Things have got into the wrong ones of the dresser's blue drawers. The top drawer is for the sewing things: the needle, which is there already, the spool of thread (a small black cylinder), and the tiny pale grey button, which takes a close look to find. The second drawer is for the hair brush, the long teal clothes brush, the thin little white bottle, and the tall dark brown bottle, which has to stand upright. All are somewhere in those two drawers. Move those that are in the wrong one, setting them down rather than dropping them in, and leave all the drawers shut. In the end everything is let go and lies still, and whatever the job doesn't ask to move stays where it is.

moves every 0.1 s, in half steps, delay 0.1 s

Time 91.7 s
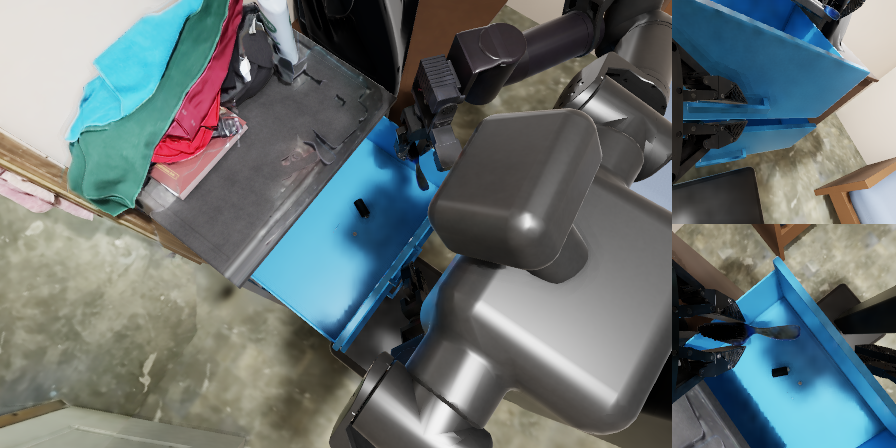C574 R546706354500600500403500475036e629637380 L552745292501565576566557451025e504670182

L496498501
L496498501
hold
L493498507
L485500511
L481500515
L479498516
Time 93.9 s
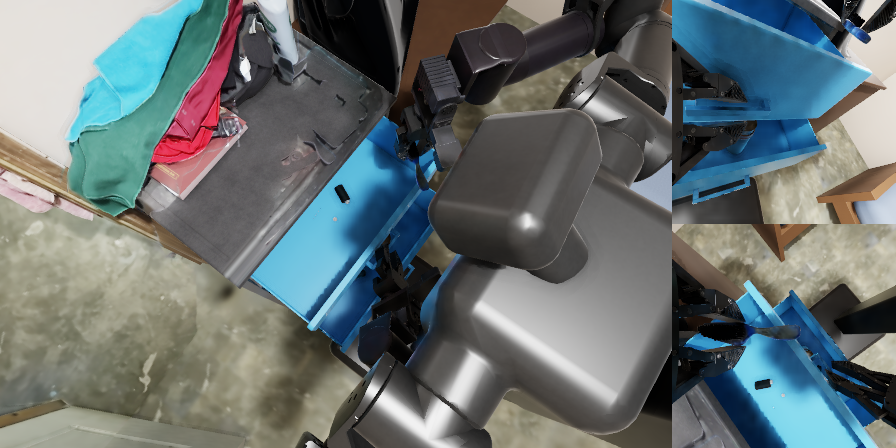C574 R546706354500600500403500475036e629637380 L536745305503565576566556450030e497671187

L462496527
L462496527
L462496527
L462496527
L464496525
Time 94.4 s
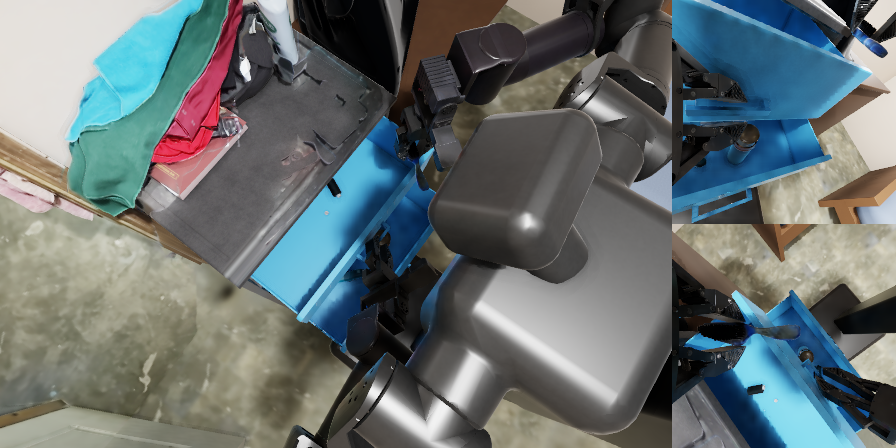C574 R546706354500600500403500475036e629637380 L530745309502565576566556450030e495671189

L465496524
L464496525
L464496525
L461496525
L461496525
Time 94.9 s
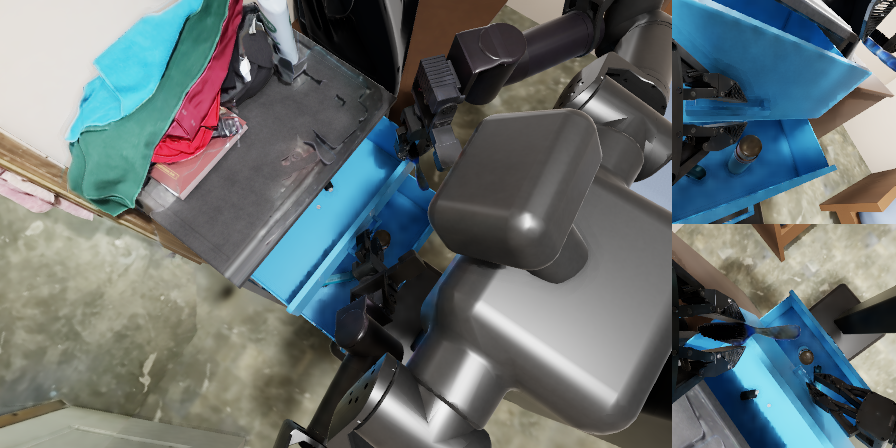C574 R546706354500600500403500475036e629637380 L524745314503565576566556450030e492671192

L461496525
L461496525
L464496525
L462496524
L462496524
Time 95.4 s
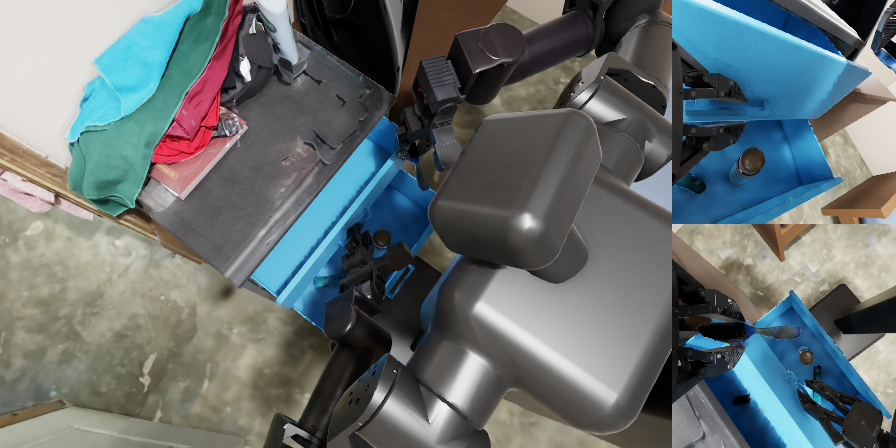C574 R546706354500600500403500475036e629637380 L518745318502565576566556450030e490672194

L462496524
L461496525
L462496524
L462496524
L462496524
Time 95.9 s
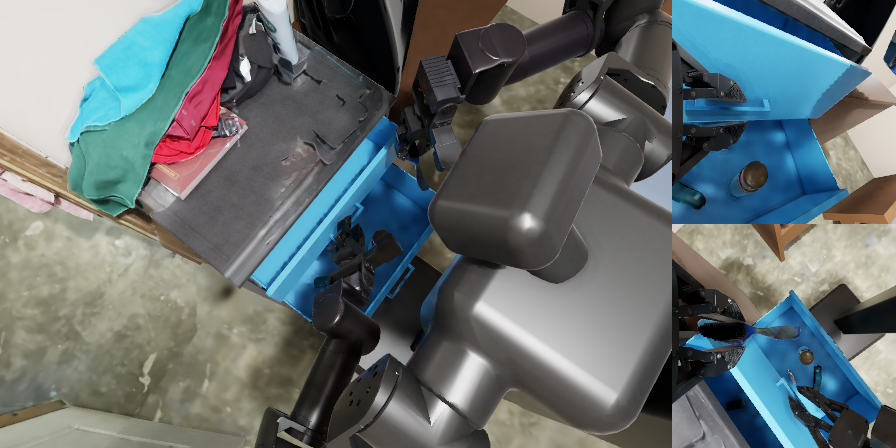C574 R546706354500600500403500475036e629637380 L513745323503565576566556450030e488672197

L462496524
L462496524
L462496524
L462496524
L462496524
